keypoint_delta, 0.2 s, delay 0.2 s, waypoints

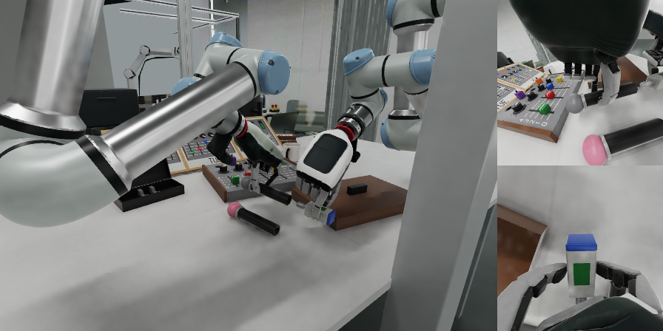R 185 327 624, -13 98 11, -66 0 -75, 31, tips 26 106 205, 30 151 206, 11 102 144, -14 105 142, -31 108 141. L 42 314 747, -5 100 5, 66 0 75, 29, tips -30 97 212, -32 141 212, -14 98 148, 10 103 143, 26 109 141. Camera 398, 0 31 95, 100 0 0

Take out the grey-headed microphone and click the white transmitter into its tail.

R499500501481500474523500521t500500500i500498500m500500500r500500500 L504500496480499479519499523t500500500i500500500l500500500
